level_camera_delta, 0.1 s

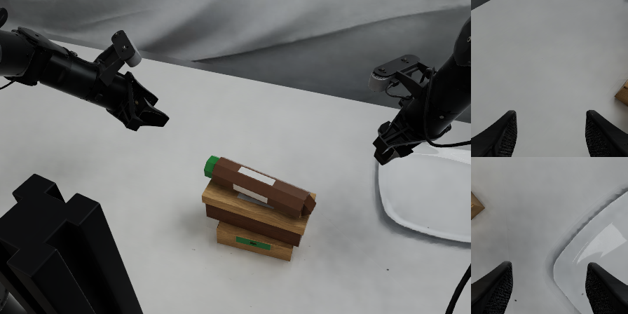R 252 438 449, -14 96 25, 84 -2 54, 56. L -142 447 554, 66 68 31, 43 -1 -90, 51. Camera 616, 0 72 70, 100 0 0

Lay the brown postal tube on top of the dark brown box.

R528510498498508500501 L500500500500500500501
